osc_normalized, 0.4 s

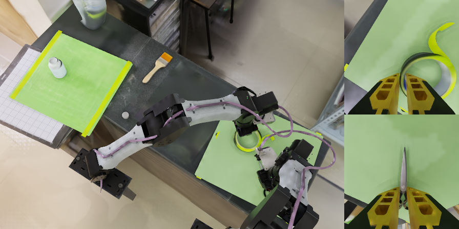R 271 -274 18, 0 0 -100, 75 -66 0, 13. L 402 -124 24, 18 -19 -97, -71 -70 1, 11. Camera -19 -69 1009, 31 18 -93, 51 -86 0

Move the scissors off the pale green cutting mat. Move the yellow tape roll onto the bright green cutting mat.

[0.000, 0.000, 0.000, -0.001, -0.005, -0.001, 0.80, -0.045, 0.192, 0.202, 0.003, -0.002, 0.049, 0.86]
